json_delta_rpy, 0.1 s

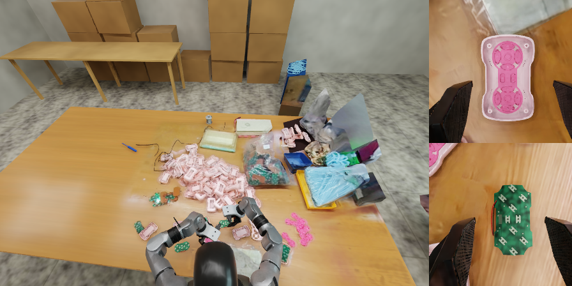R 318 -64 46, -10 57 -82, 99 12 -3, 54. L 227 27 53, -24 -33 -91, -82 57 1, 62. Camera -63 -5 1036, 69 -2 -72, -6 -100 -3

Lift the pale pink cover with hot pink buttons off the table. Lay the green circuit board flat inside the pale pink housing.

{"right": {"position": {"x": 0.0, "y": 0.0, "z": 0.3}, "grip": 0.64}}
